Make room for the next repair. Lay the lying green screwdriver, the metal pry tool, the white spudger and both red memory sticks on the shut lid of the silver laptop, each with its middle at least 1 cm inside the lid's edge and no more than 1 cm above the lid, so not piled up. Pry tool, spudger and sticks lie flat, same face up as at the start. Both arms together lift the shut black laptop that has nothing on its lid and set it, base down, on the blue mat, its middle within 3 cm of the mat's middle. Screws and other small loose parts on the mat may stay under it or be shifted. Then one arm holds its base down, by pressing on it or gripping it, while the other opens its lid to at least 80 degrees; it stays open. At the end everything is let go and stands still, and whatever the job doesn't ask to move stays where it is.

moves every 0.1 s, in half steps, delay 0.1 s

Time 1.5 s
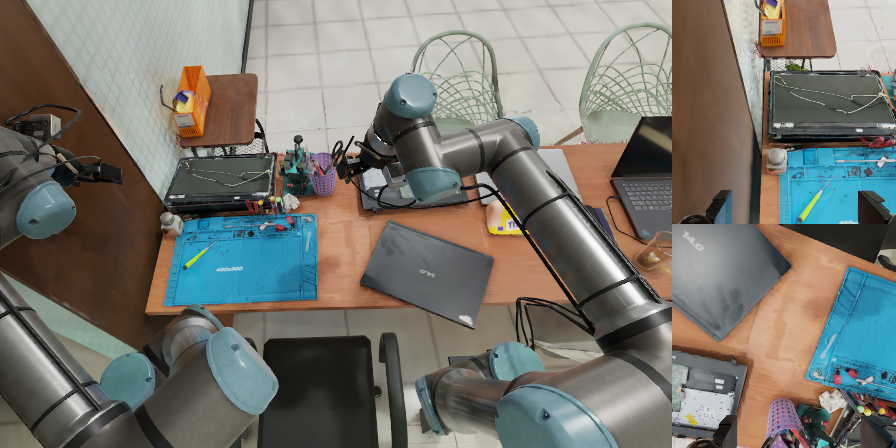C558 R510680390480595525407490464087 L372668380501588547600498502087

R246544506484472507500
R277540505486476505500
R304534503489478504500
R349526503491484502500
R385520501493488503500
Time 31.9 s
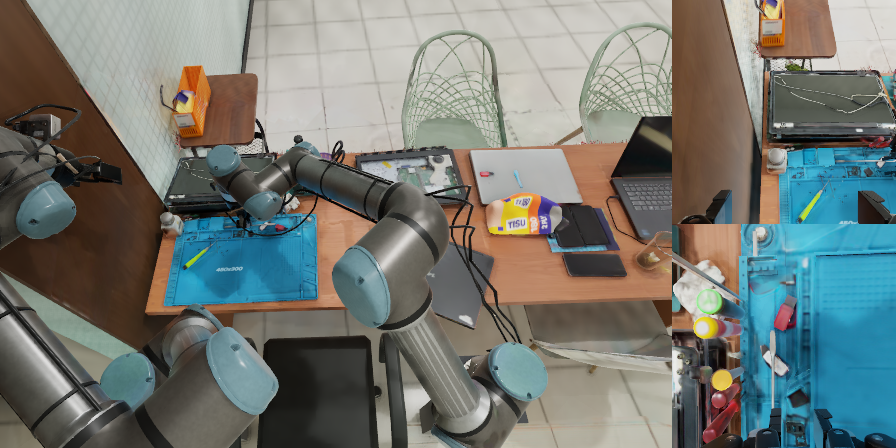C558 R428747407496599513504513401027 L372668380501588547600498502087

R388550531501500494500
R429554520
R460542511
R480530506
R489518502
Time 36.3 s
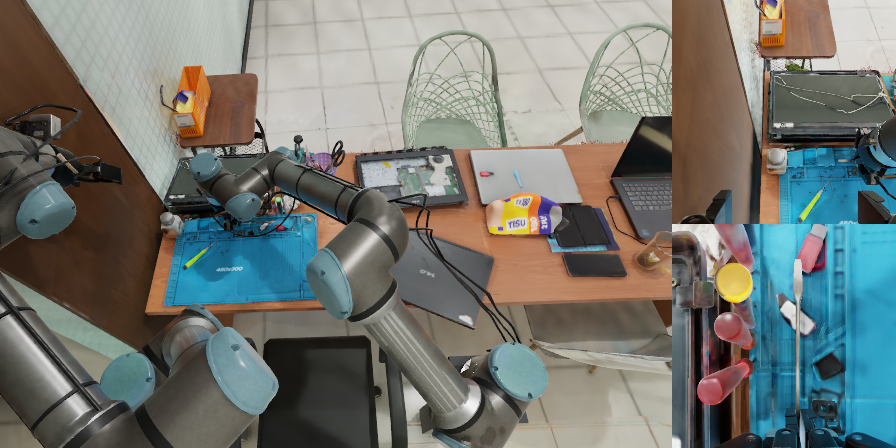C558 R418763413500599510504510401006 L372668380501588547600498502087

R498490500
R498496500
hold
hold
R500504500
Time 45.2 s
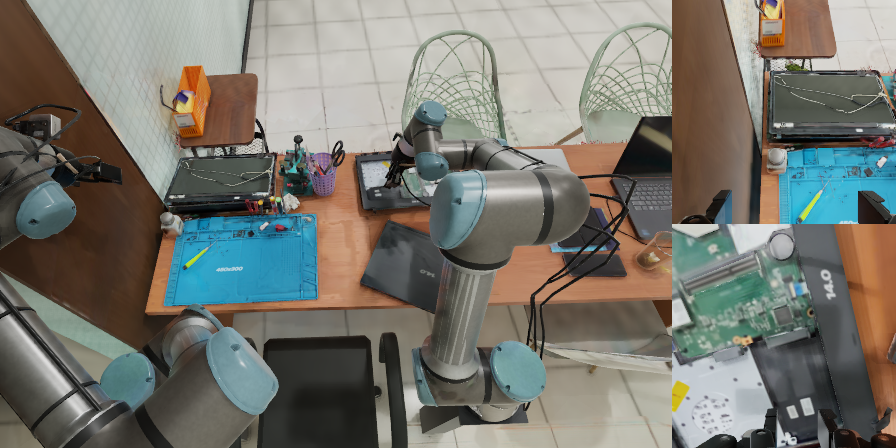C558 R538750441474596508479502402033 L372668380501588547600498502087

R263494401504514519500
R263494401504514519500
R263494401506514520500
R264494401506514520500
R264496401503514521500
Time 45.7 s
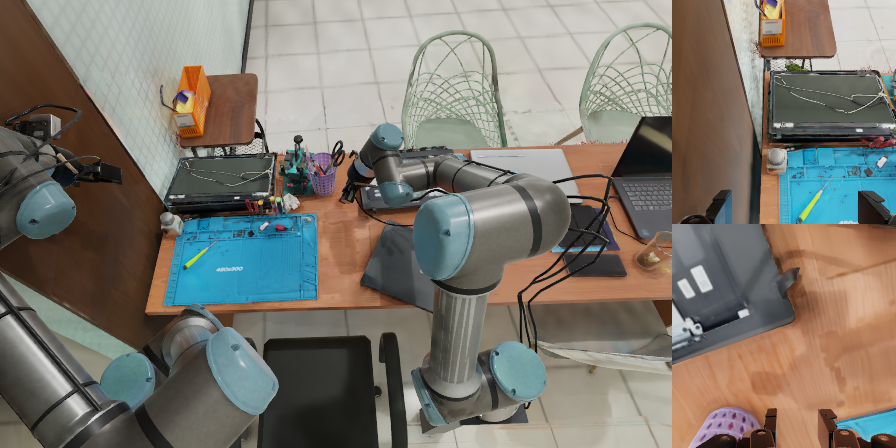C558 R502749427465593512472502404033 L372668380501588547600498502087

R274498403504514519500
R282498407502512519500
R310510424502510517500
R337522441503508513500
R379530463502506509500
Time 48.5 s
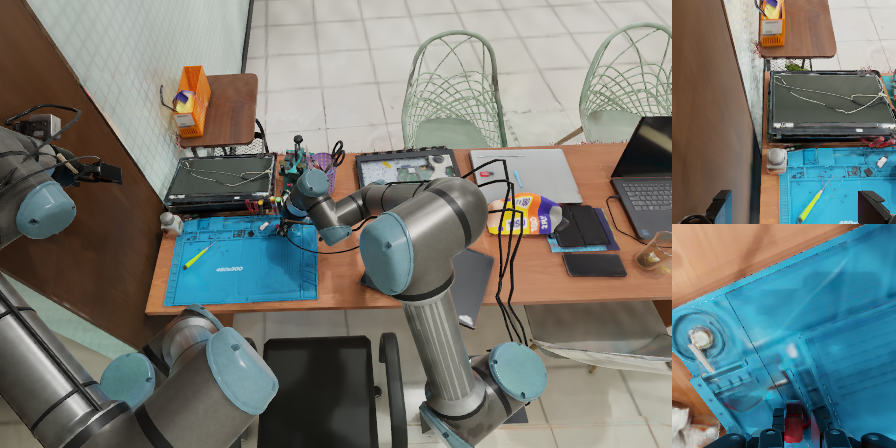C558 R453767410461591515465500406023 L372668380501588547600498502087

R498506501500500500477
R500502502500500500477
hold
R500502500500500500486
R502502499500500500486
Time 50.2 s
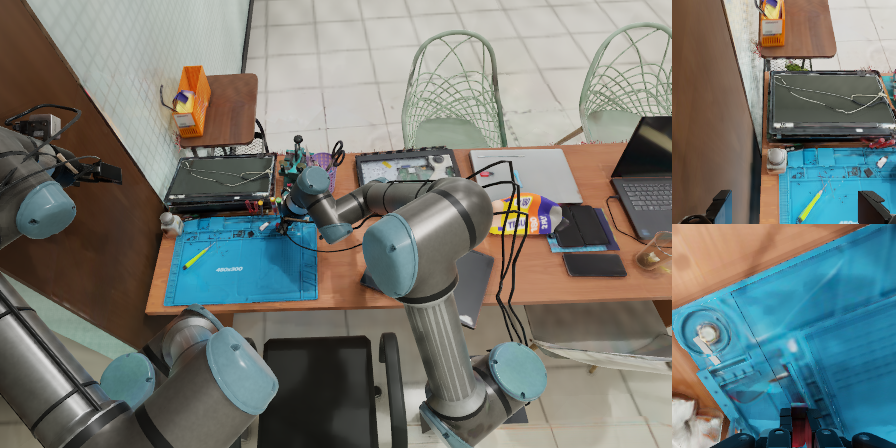C558 R454763410461591514465500406013 L372668380501588547600498502087

R502486500
R502490500
R500492500
R500494500
R500496500
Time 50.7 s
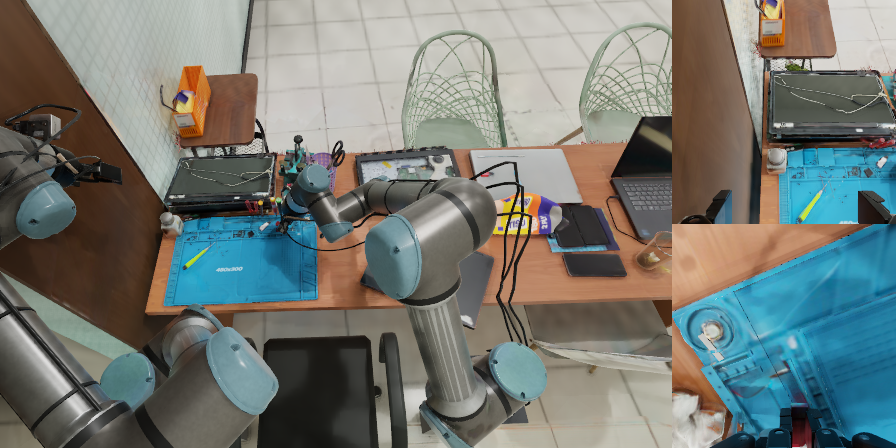C558 R454761410461591515465500406013 L372668380501588547600498502087

hold
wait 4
R503484497
R504468491
R546446498500498500490
R586430508500494500490
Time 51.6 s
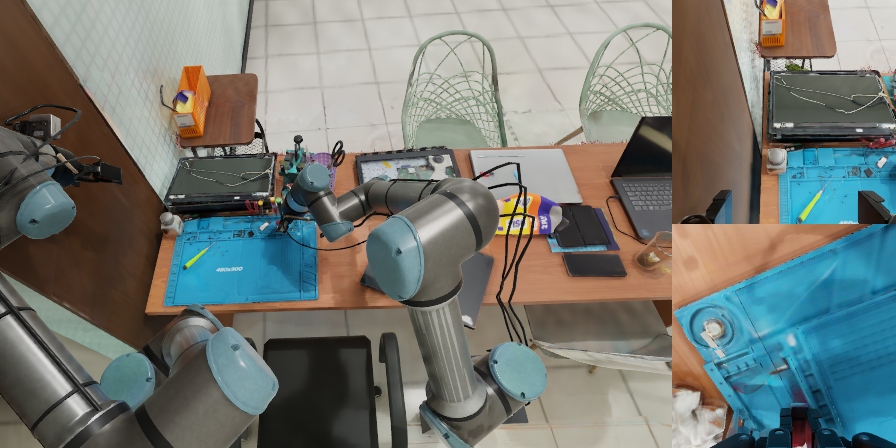C558 R454760410461591515465500406013 L372668380501588547600498502087

R640432527500492500490
R681436541500490500490
R709448554500488500490
R724456559500488500490
R734466562500486500490
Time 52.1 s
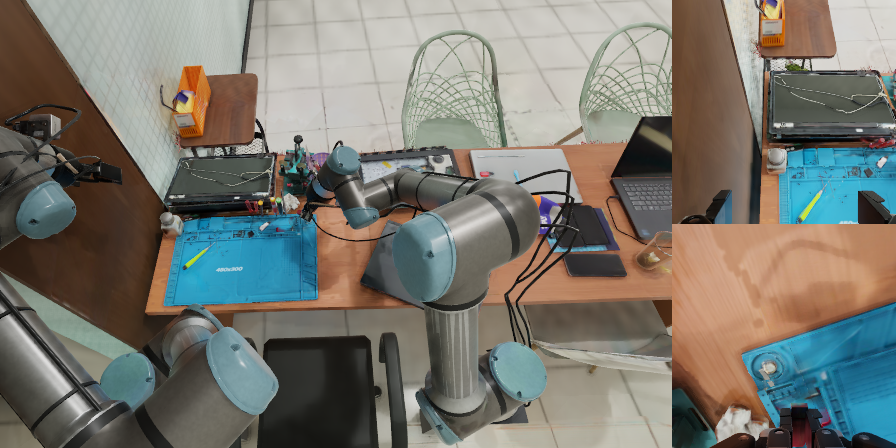C558 R475750414460591513469500405013 L372668380501588547600498502087

R738474563500486500490
R742484563500486500490
R744492564500486500490
R744498564500486500490
R744502564500488500490
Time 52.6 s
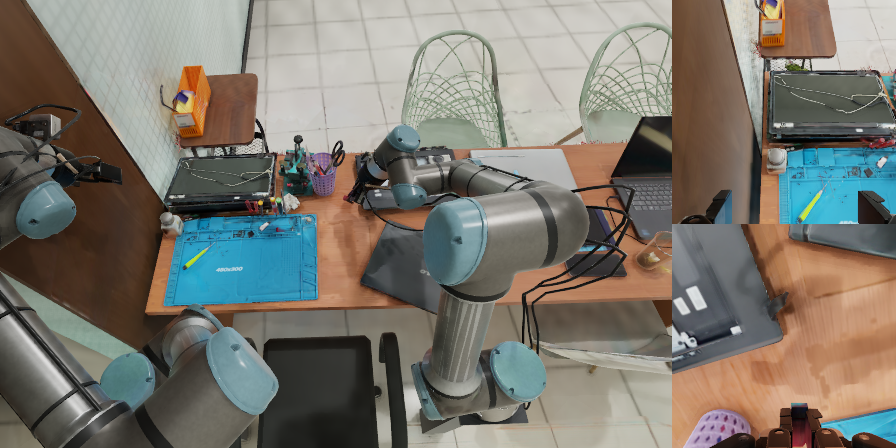C558 R511746424459591510476500403013 L372668380501588547600498502087

R744506564500488500490
R743506566500488500490
R743506566500486500490
R743510566500486500490
R743512566500486500490
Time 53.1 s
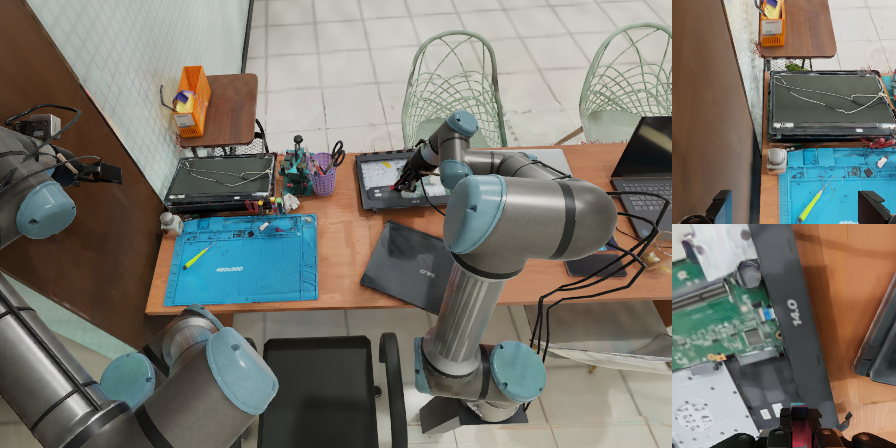C558 R548747434459591508483500402013 L372668380501588547600498502087

R745512566500486500490
R745512566500486500490
R746512564500486500490
R746512564498488500490
R746512564498488501490
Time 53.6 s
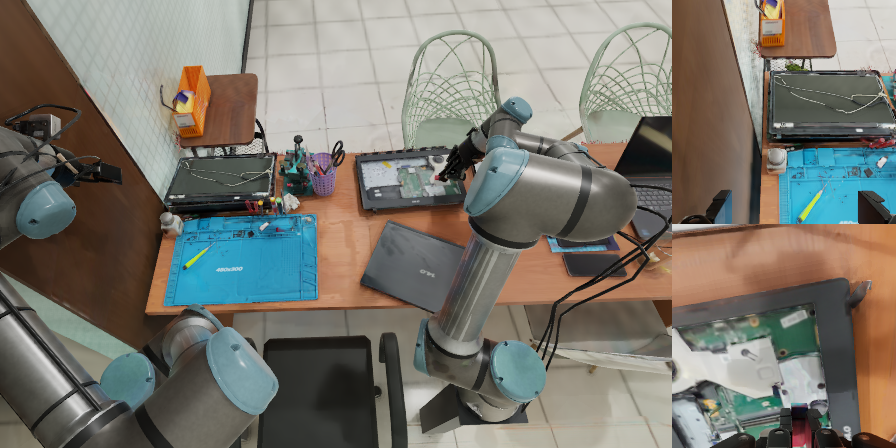C558 R584748444459591505490501401013 L372668380501588547600498502087

R746512564498488501490
R744512564500486502490
R726514560500488500490
R711514554500488500490
R667532542500490500490
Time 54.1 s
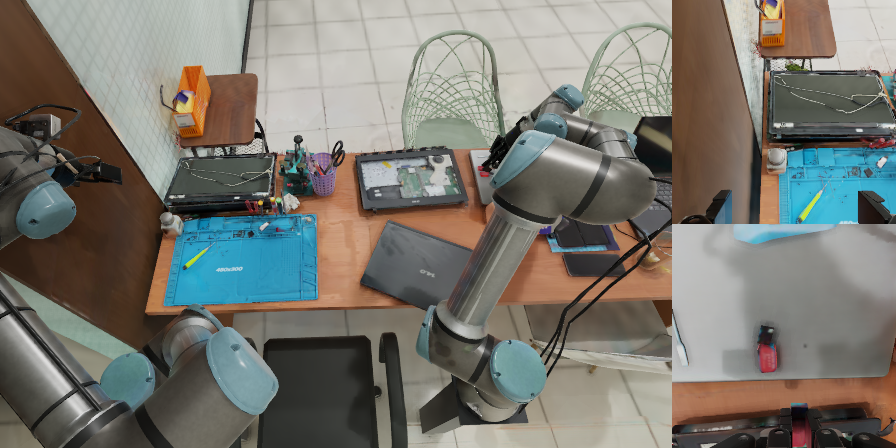C558 R620749454458591502496500400013 L372668380501588547600498502087

R628550532500492500490
R584564520
R549572512
R527566506
R514556503
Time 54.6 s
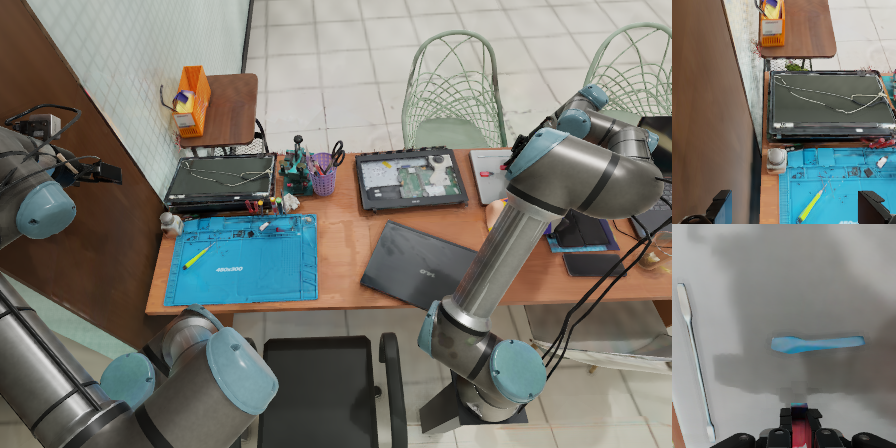C558 R638756459458591500500500400013 L372668380501588547600498502087

R508540502
R502528500
R500516498498500500514
R500510498498500500512
R500506498498500500512
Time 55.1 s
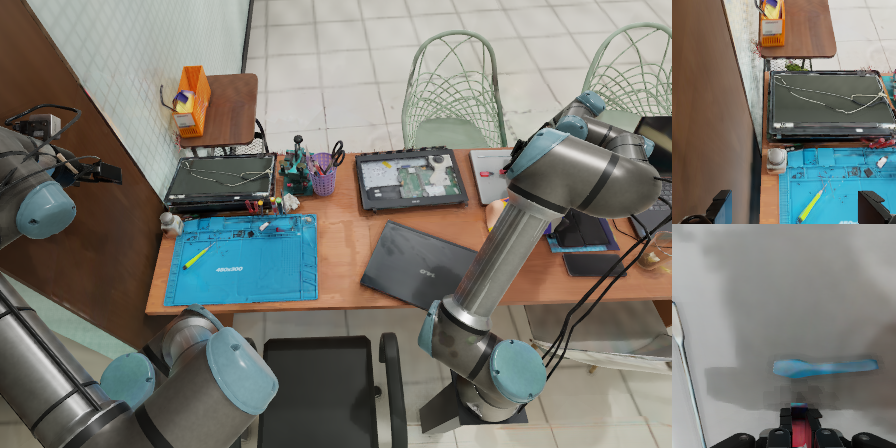C558 R639761459458591500500500400013 L372668380501588547600498502087

R500504500498500500512
R500504500500500500506
hold
hold
hold
hold
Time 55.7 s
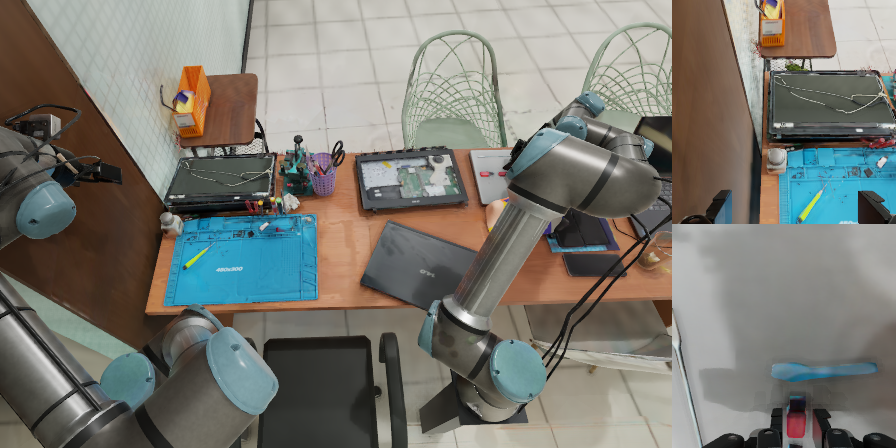C558 R639762459458591500500500400025 L372668380501588547600498502087

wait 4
R500482500
R500464500
R480432499
R461400501500498498500
R402412497500492498500
R349432495501486496500
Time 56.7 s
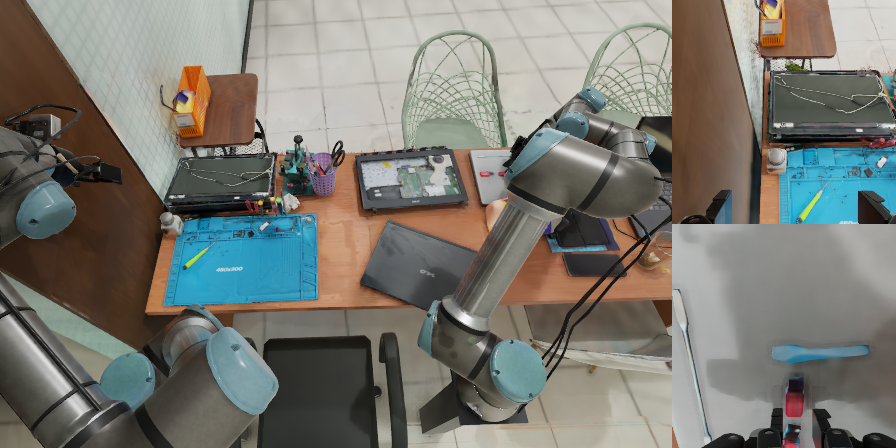C558 R637756459458591500501500400025 L372668380501588547600498502087

R304456484501482494515
R276474474503480495515
R267484453503478495515
R262488436503478495515
R265488418503476495500
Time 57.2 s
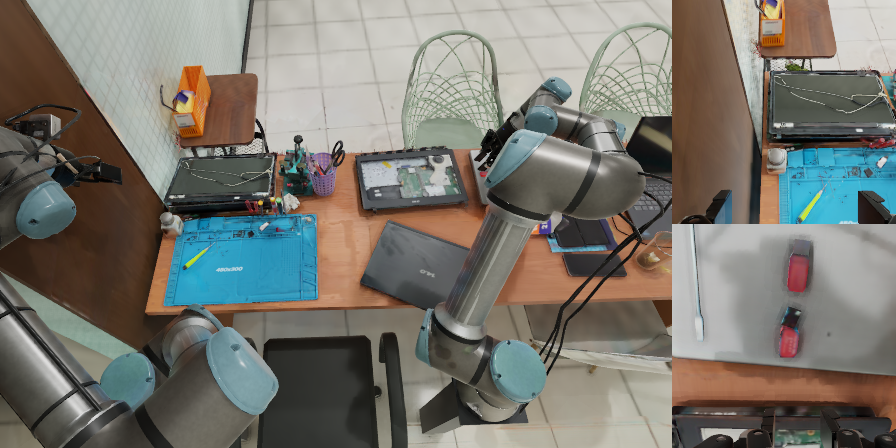C558 R609749456460592497510501400038 L372668380501588547600498502087

R268490404504476493500
R270490396504476493500
R271490390504478493500
R274490389504478493500
R274490387503478495500
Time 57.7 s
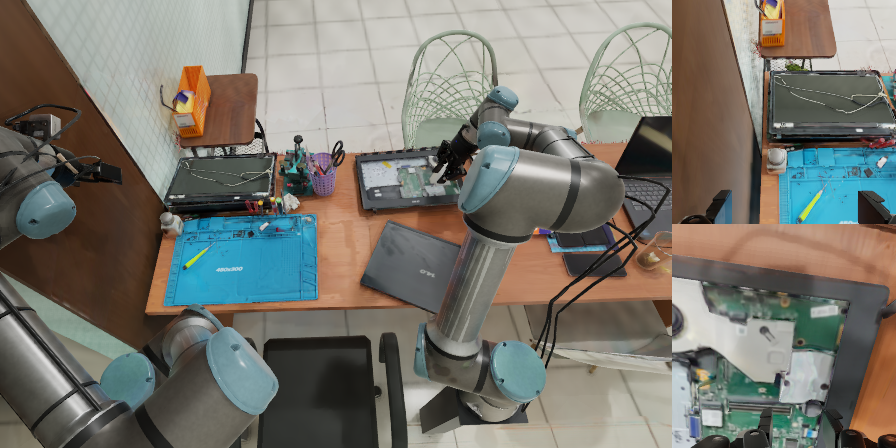C558 R574748443464593494522502402040 L372668380501588547600498502087

R274490387503478495500
R274490387503478495500
R274490389503478495500
R274490389504476493500
R274490389504476493500
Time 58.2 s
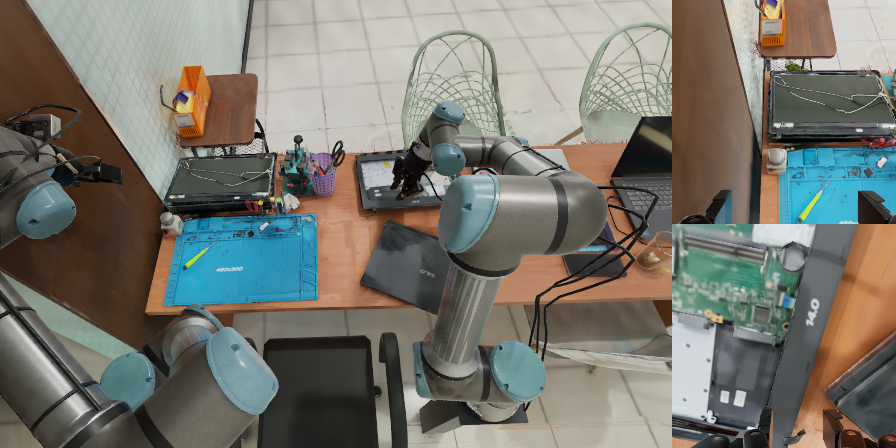C558 R539747426467594491533502406040 L372668380501588547600498502087

R274490389504476493500
R272490388503478495500
R271490390503478495500
R268492396503478495500
R266494402503478495500
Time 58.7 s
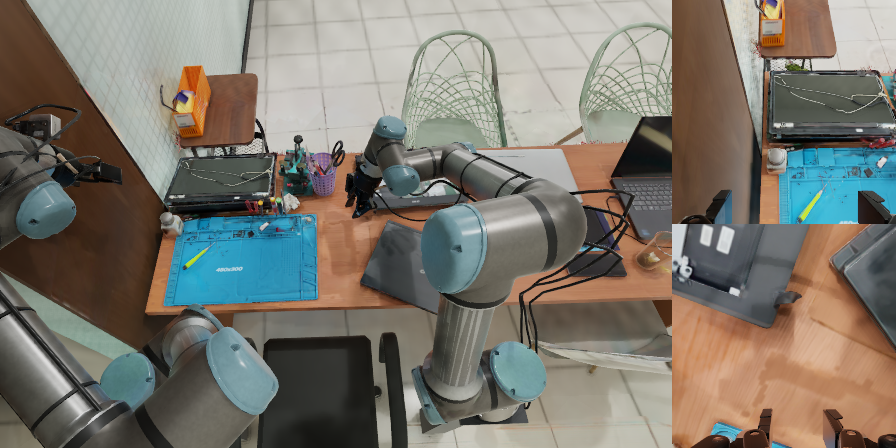C558 R505746410472595489545503411040 L372668380501588547600498502087

R263498409501476494500
R261500417502476492500
R258502426502476492500
R255504434504478493500
R252506443503478495500
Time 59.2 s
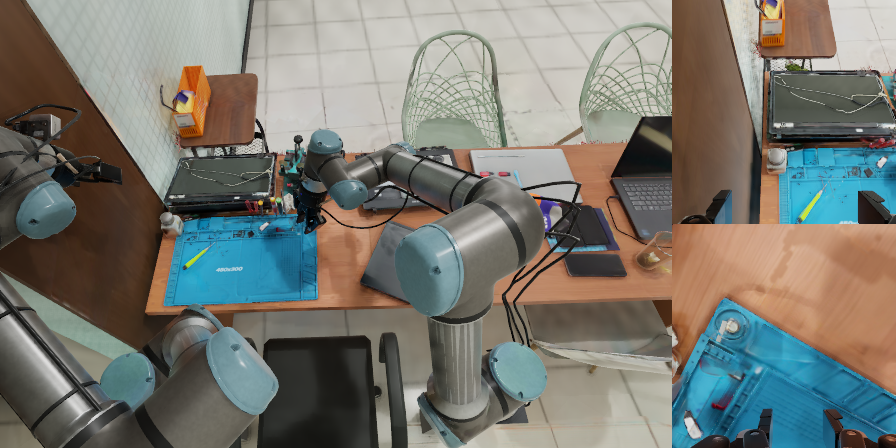C558 R469746397476596486555502417040 L372668380501588547600498502087

R251508449503478495500
R250510453503478495500
R250510455503478495500
R249512457503478495500
R249512457501476494500
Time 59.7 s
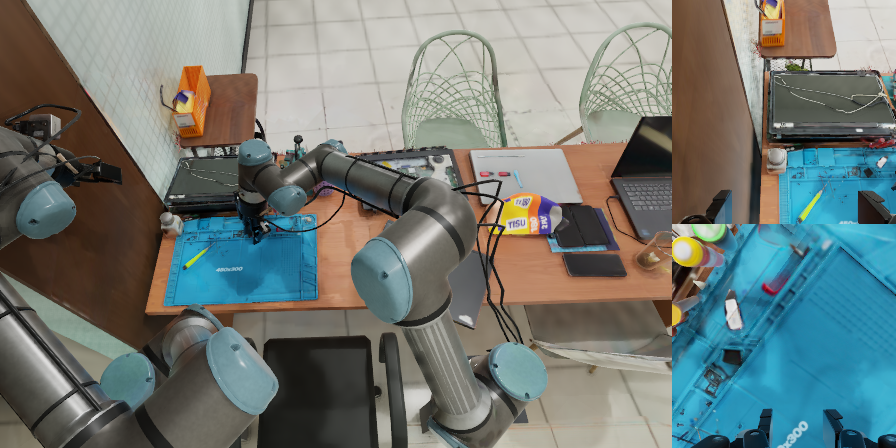C558 R432747390480597485565502424040 L372668380501588547600498502087

R259512459501478494500
R269512460501478494500
R304524462503482495500
R336536465503486495500
R388544471503490497500
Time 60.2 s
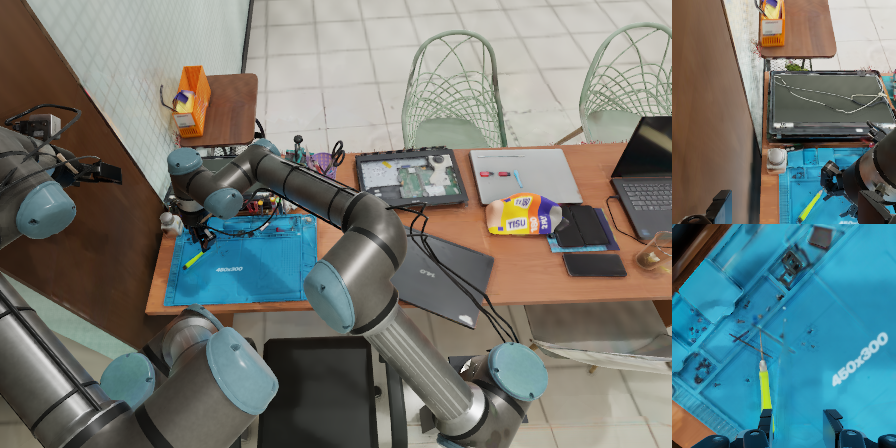C558 R399748385484598484572501431040 L372668380501588547600498502087

R427548479500494498500
R460538486
R479526493
R491514496
R495508497
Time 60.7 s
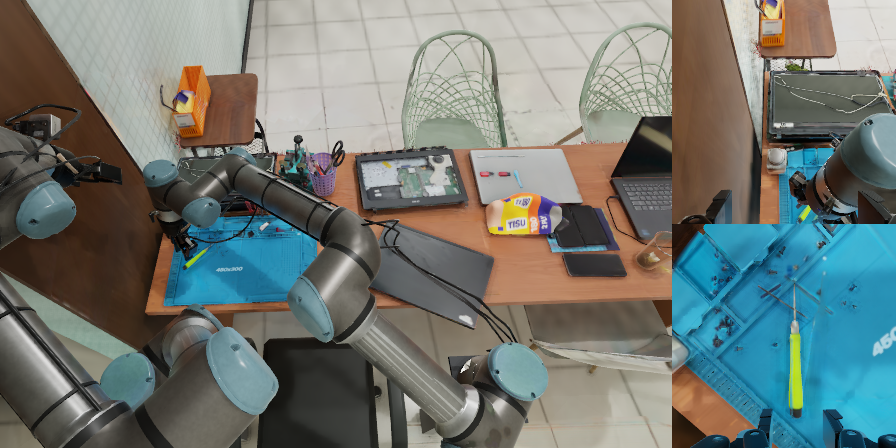C558 R385754381486598484575500434040 L372668380501588547600498502087

R498504500
hold
hold
hold
hold
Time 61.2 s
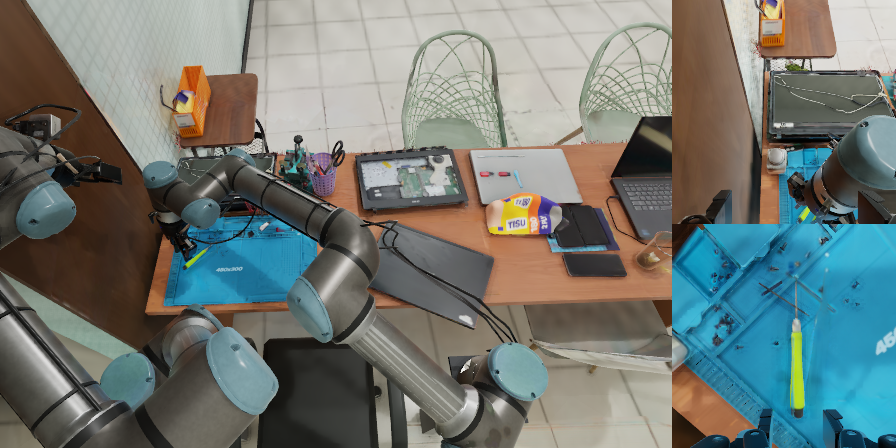C558 R385755381486598484575500434040 L372668380501588547600498502087

hold
R505514503500498500490
R511528507500496500490
R518548512500494500490
R523564518500494500490
R519562515
R514558511
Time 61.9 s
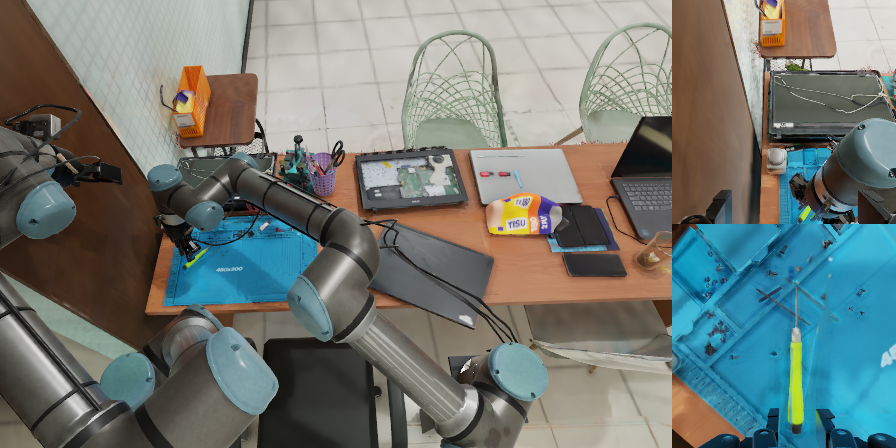C558 R386760382487598484577500436030 L372668380501588547600498502087

R509550506
R504544501
R502532500
R502520500
R502512500500498500470
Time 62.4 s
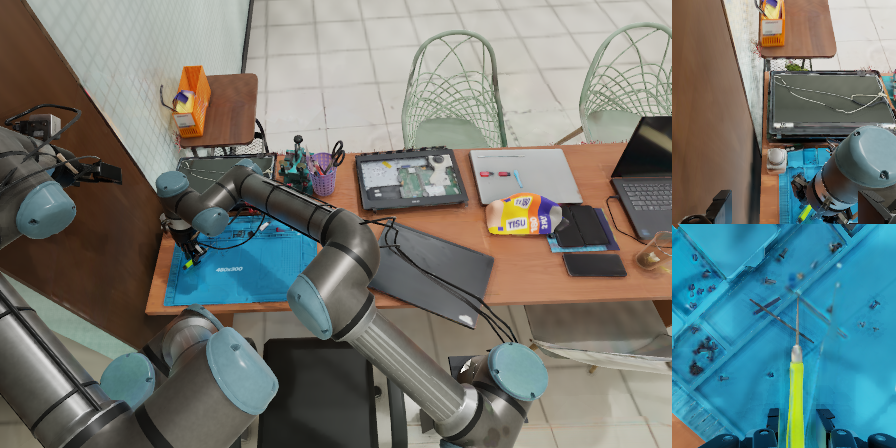C558 R388767383487598484577500437030 L372668380501588547600498502087

R502506500500498500470
R500504500500498500470
hold
R500502500500500500483
R500502500500500500486
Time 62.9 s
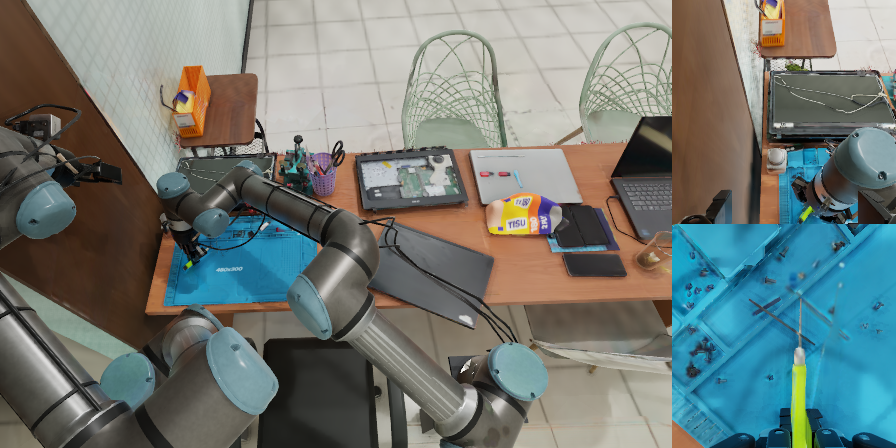C558 R388768383487598484578500437014 L372668380501588547600498502087

R500502500500500500486
R500502500500500500486
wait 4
R502486500
R503470503
R505458503
R505448505
R501450506
R501460504
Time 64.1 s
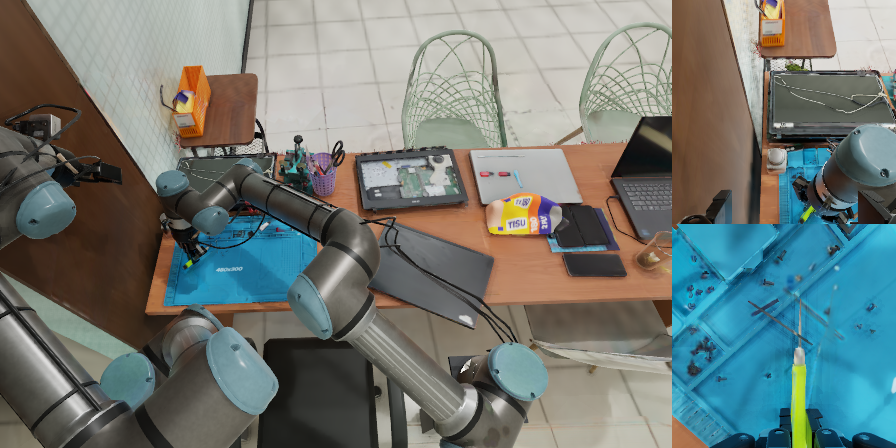C558 R388766383488598483578499437014 L372668380501588547600498502087

R499472504
R499480504
R499484504
R499486504
R500488502
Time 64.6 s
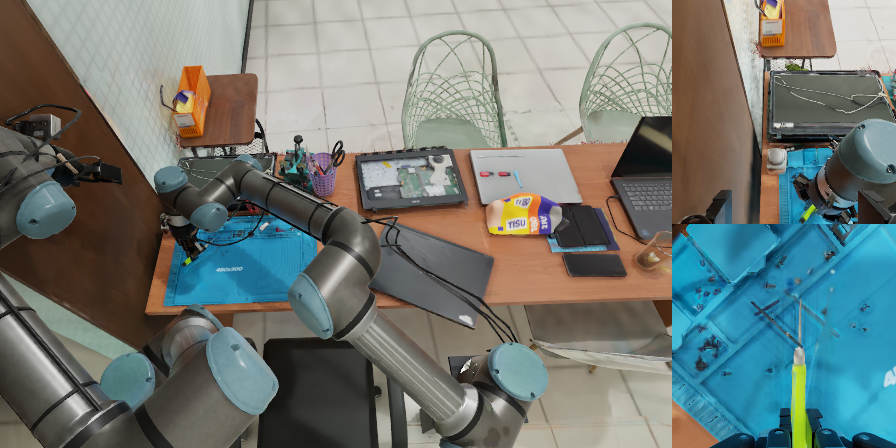C558 R388763383488598483578499437014 L372668380501588547600498502087

R500490502
R500494500
hold
hold
R500504500
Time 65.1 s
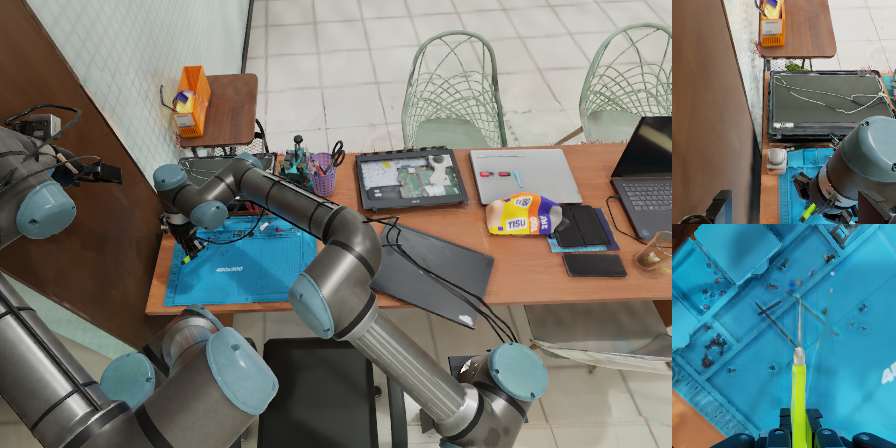C558 R388761383487598484578500437014 L372668380501588547600498502087

R500506498
R500506500
R500506500
R500504500
R500504500
R500504500
R500504500
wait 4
R501482494
R505464489
R549446493500506500490
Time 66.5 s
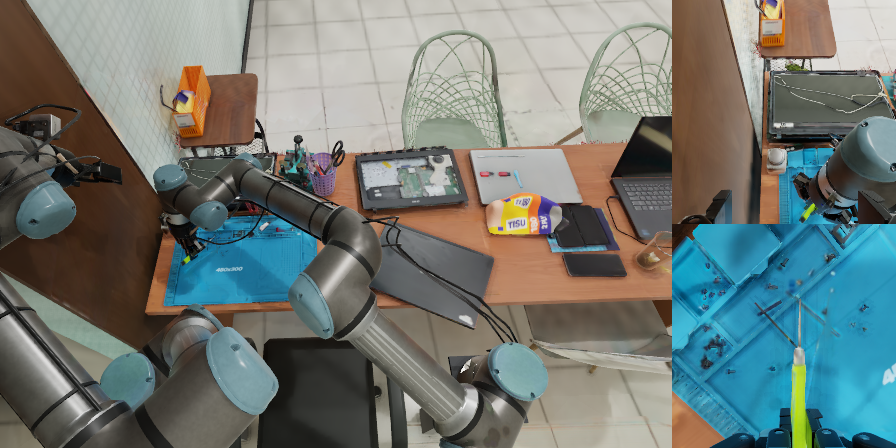C558 R388761383487598484578500437014 L372668380501588547600498502087

R593430499502510500490
R647432514502516500490
R692442529502520500490
R721450538500522500490
R739458542500524500490
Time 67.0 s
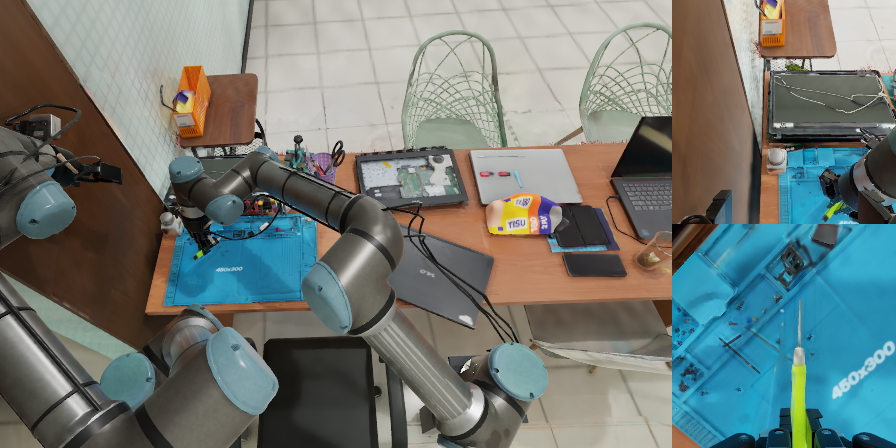C558 R403753385487598485574500433014 L372668380501588547600498502087

R746462546500524500490
R750466547500526500490
R750470553502526500490
R750474557502526500490
R748480565502526500490
